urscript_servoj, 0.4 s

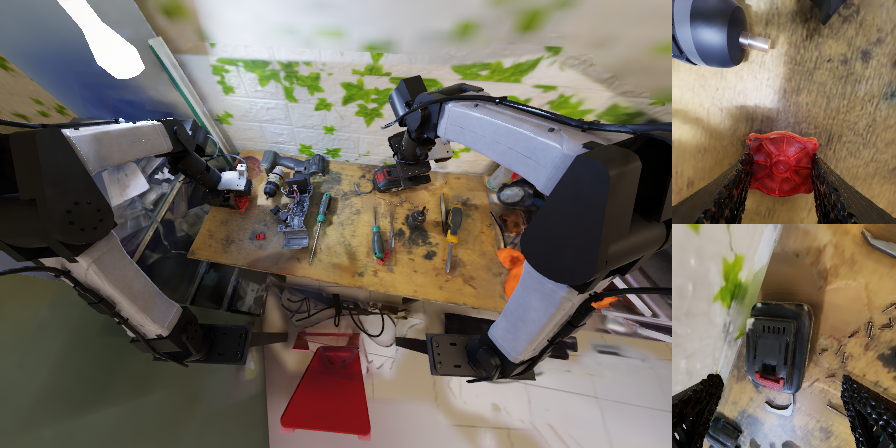R joints 22 117 97 -53 12 94, 440 -170 102, 35 -9 -93, -91 -28 -31, 94. L joints 6 116 83 -57 15 96, 372 309 31, 1 -27 -96, -100 -1 -1, 46. Camera 34 -15 561, 45 5 -89, 4 -100 -3
servoj([0.3804, 2.0365, 1.7005, -0.9304, 0.2132, 1.6418]) # right
rq_move(0) # right
servoj([0.1123, 2.0299, 1.4439, -0.9984, 0.2659, 1.6672]) # left
rq_move(130) # left

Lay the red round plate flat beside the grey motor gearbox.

servoj([0.4061, 2.1071, 1.7661, -0.9208, 0.2671, 1.7397]) # right
servoj([0.1101, 2.0321, 1.4247, -0.9907, 0.2640, 1.6671]) # left
rq_move(253) # left
